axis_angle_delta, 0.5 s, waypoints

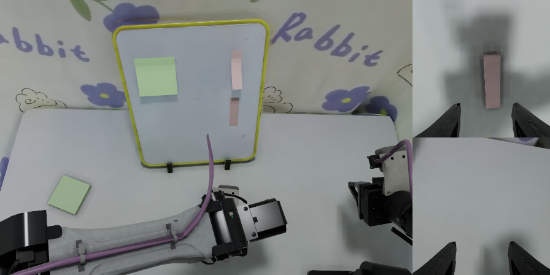R 194 -306 155, 58 10 -81, 18 -98 1, 43. L 98 -22 70, 2 -4 -100, -8 -100 4, 43. Camera 53 7 728, 38 1 -92, 2 -100 0

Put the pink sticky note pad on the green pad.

right position: 0.0 0.0 0.0; rotation: -0.33 -0.07 -0.94 0.3; gripper: 4.4
left position: -0.8 -1.4 -0.5; rotation: 0.82 0.35 0.44 2.6; gripper: 4.2
